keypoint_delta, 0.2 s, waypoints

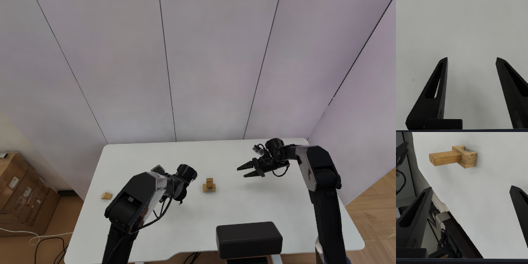R 209 789 506, -85 52 1, 52 85 12, 83. L -149 787 428, -44 74 50, 73 -3 68, 53. Camera 892, 0 72 69, 100 0 0

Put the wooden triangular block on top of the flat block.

R500500500498496499502503500 L474506508482501496490501476
